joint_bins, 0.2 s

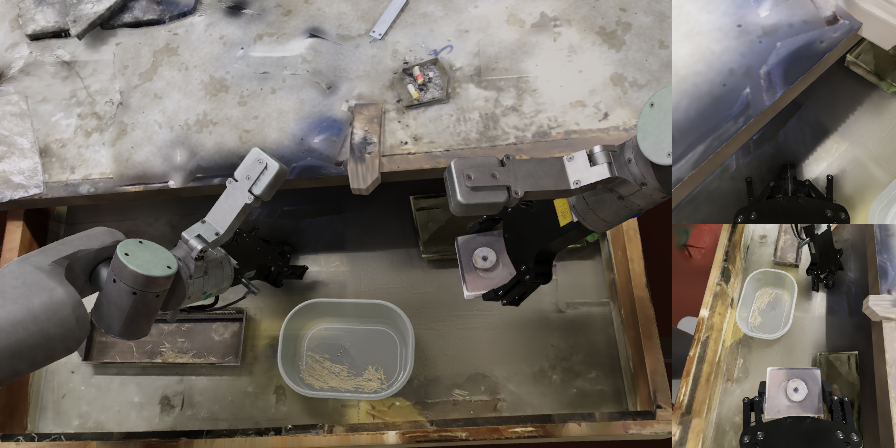R joints 81 42 -95 -92 42 23 53, 393 -30 139, -11 59 -80, 98 18 0, 65. L joints -87 61 126 -101 -85 17 4, 449 220 11, 46 -35 -81, -61 -79 0, 1. Camera 145 1 845, 37 17 -91, 6 -99 -16

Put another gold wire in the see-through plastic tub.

128 128 128 128 128 128 128 87 120 136 126 118 127 138 129 0
